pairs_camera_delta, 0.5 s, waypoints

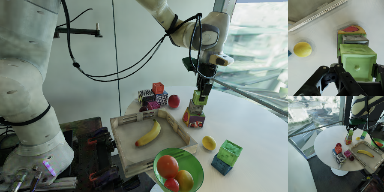R 271 3 677, -2 88 47, 9 -47 88, 49. Camera 488, 3 -88 -48

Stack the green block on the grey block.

position x=-2 y=-6 z=+4 rotation rx=+1.1 ry=-0.6 rz=-0.2 grip=-40
